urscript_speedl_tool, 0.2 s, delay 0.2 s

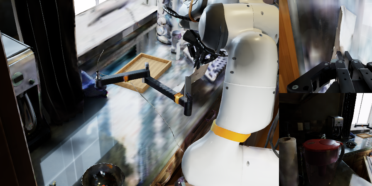R 237 730 1282, -15 98 15, -81 -21 55, 8. Camera 862, 0 56 83, 100 0 0

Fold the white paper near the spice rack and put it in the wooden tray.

speedl(in_tool([0.000, 0.000, 0.000, 0.00, 0.00, 0.00]), a=5)
rq_move(254)
